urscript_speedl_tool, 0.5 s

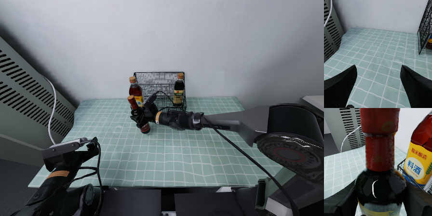R -139 356 302, -86 29 42, 44 3 90, 60. L -331 368 154, -28 39 88, 95 3 30, 69. Camera 530, -2 73 69, 100 2 0

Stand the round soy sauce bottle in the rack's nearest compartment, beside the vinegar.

speedl(in_tool([0.038, 0.048, -0.048, -0.18, -0.01, 0.03]), a=5) # right
rq_move(205) # right
speedl(in_tool([0.000, 0.000, 0.000, 0.00, 0.00, 0.00]), a=5) # left
rq_move(77) # left
